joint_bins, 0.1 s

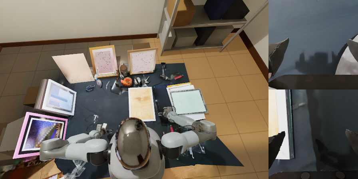R joints -30 23 -57 90 97 -12 17, 319 -359 92, 29 12 -95, -3 -99 -13, 92. L joints 38 -11 64 -109 -79 2 -14, 179 287 141, 25 -28 -93, -29 -93 21, 91. Camera 60 -11 1523, 39 -2 -92, -7 -100 -1

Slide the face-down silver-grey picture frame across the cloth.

133 138 131 118 131 123 128 255 135 119 114 123 119 134 116 255
